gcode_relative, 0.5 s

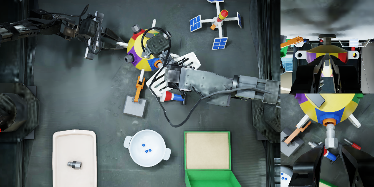R 119 -67 132, 23 13 -96, 54 -84 2, 23. L 227 78 62, -22 -93 -29, 97 -23 0, 8. Camera -2 2 907, 8 1 -100, 0 -100 -1

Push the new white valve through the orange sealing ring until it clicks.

T1 G91 G1 X3.3 Y2.4 Z-2.3 A0.0 B0.0 C0.0 S0.0
T2 G91 G1 X0.0 Y0.0 Z0.0 A0.0 B0.0 C0.0 S0.0
